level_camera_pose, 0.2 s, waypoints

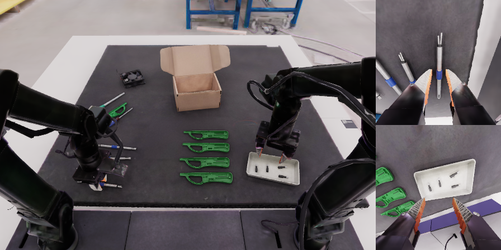R 234 537 441, 0 100 -2, 90 -1 -43, 55. L -259 609 401, 0 100 -1, -16 -1 -99, 27. Camera 623, 0 69 73, 100 1 0
R558634360500600498590499457055 L435652350500600499484499401027

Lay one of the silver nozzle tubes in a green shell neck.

R561632358500600499594499467056 L435652350500600499484499401026
